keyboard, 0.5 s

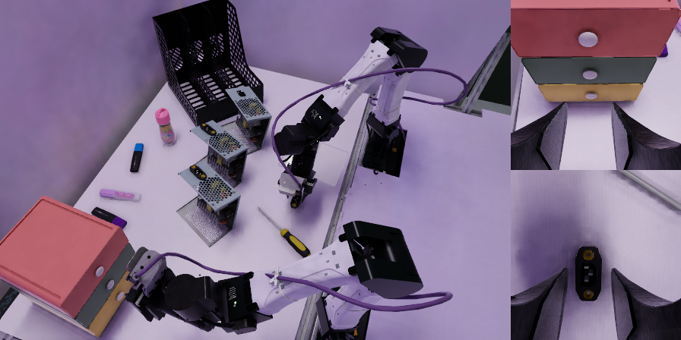R 110 901 586, -19 82 -54, -94 1 34, 39. L -239 740 275, -89 18 41, 42 0 91, 38. Camera 942, 0 80 60, 100 0 0

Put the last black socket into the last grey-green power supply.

R> f1 x1 L> x1
